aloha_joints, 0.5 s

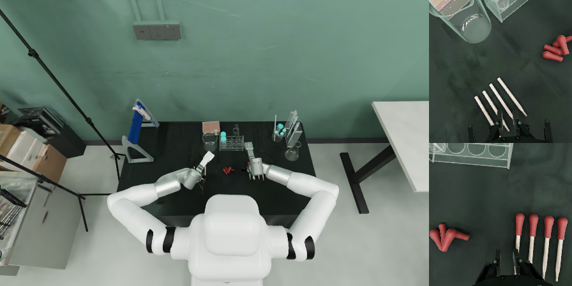R joints 71 41 -94 -98 128 28 -59, 462 -124 43, 36 7 -93, 17 -99 -1, 20. L joints -58 50 85 -115 -94 45 52, 419 146 72, 50 -10 -86, -47 -86 -18, 17. Camera -120 35 1283, 53 3 -85, 4 -100 -1
[-1.009, 0.875, 1.478, -2.014, -1.647, 0.790, 0.913, 0.24, 1.237, 0.724, -1.636, -1.704, 2.240, 0.489, -1.027, 0.29]

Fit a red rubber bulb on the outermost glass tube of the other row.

[-0.979, 0.850, 1.371, -1.919, -1.997, 0.672, 1.138, 0.23, 1.321, 0.728, -1.670, -1.632, 2.043, 0.835, -0.699, 0.31]
